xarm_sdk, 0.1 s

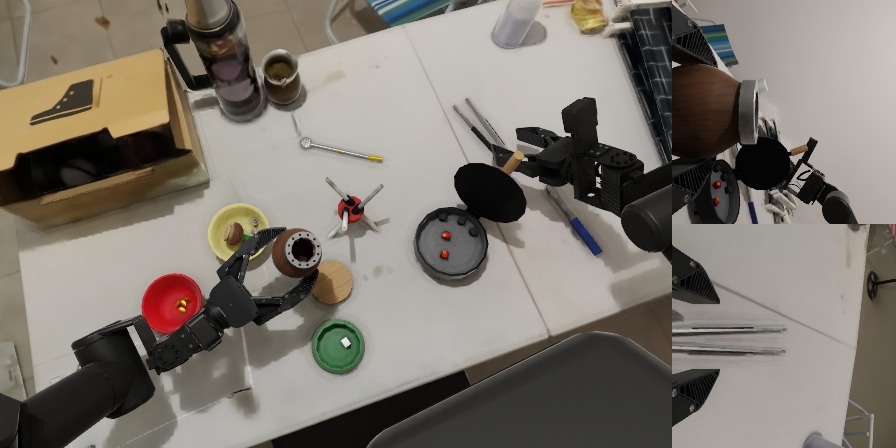R 471 -403 55, 74 19 -65, 26 -97 0, 60. L 363 53 160, 34 -94 4, -89 -33 -30, 80. Camera 166 63 862, 30 -10 -95, -32 -95 0
right.set_servo_cartesian([471.1, -403.4, 54.8, -180.0, -49.6, 14.8])
right.set_gripper_position(473)
left.set_servo_cartesian([362.5, 53.5, 159.9, -82.8, -72.4, -167.0])
left.set_gripper_position(626)

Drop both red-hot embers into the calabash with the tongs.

right.set_servo_cartesian([473.9, -400.5, 57.1, -180.1, -49.9, 14.9])
right.set_gripper_position(475)
left.set_servo_cartesian([362.5, 53.5, 160.0, -83.0, -72.3, -166.8])
left.set_gripper_position(302)
